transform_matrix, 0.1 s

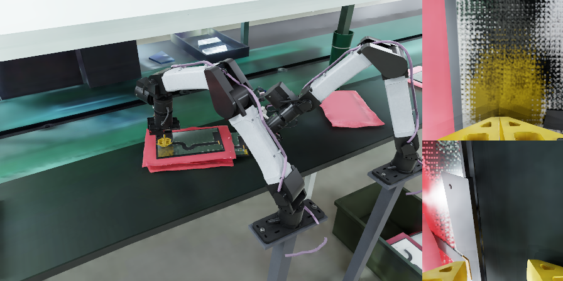R 323 135 27, 26 66 -71, -31 -64 -71, 34. L 434 421 49, 10 4 -99, -28 -96 -7, 0. Camera -418 687 693, 72 -38 -59, -46 -89 0
right matrix: 0.914 -0.312 0.259 0.323 -0.404 -0.637 0.657 0.135 -0.040 -0.705 -0.708 0.027; gripper: 0.034
left matrix: 0.955 -0.276 0.105 0.434 -0.282 -0.959 0.041 0.421 0.089 -0.069 -0.994 0.049; gripper: 0.000

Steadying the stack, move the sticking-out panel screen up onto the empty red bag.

right matrix: 0.907 -0.295 0.300 0.338 -0.421 -0.617 0.665 0.151 -0.012 -0.730 -0.684 0.028; gripper: 0.033
left matrix: 0.951 -0.273 0.145 0.438 -0.284 -0.957 0.059 0.421 0.123 -0.097 -0.988 0.042
